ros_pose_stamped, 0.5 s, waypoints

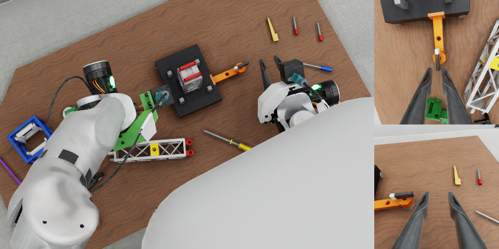R 301 -193 69, 90 -19 -39, -20 -98 1, 23. L 328 52 76, 13 -35 -93, -97 13 -19, 13. Camera 151 45 817, 15 -8 -99, -45 -89 0
right_pose: {position: {x: 0.3011, y: -0.1929, z: 0.0687}, orientation: {x: 0.830, y: -0.080, z: 0.548, w: 0.059}}
right_gripper: {position: 0.0235}
left_pose: {position: {x: 0.3281, y: 0.0521, z: 0.0758}, orientation: {x: 0.636, y: -0.748, z: 0.179, w: 0.064}}
left_gripper: {position: 0.0126}

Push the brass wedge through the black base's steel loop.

right_pose: {position: {x: 0.3221, y: -0.2310, z: 0.0343}, orientation: {x: 0.858, y: -0.092, z: 0.501, w: 0.073}}
right_gripper: {position: 0.0231}
left_pose: {position: {x: 0.3281, y: 0.0523, z: 0.0759}, orientation: {x: 0.636, y: -0.748, z: 0.178, w: 0.064}}
left_gripper: {position: 0.0124}
